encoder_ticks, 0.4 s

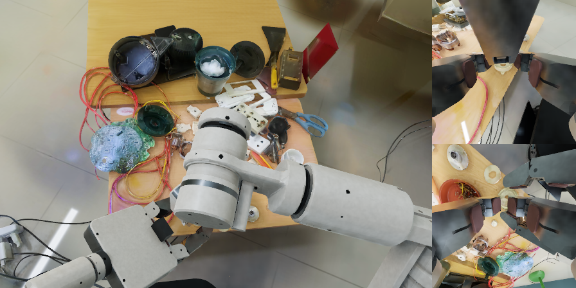R joints 138 -90 15 79 46 -94 35, 415 -141 36, 0 -1 -100, -57 82 -1, 22. L joints -74 -96 147 -90 11 35 5, 404 -138 31, 40 -68 -61, -87 -50 0, 59. Torso joints 24. Base. Camera 235 -67 813, 42 -15 -90, -10 -99 12
3620,1020,2218,2945,2567,978,2452,22,1209,953,3719,1020,2178,2443,2108,59,24,0,0,2048

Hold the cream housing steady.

3622,1022,2220,2943,2569,978,2449,21,1209,953,3719,1020,2178,2443,2108,59,24,0,0,2048
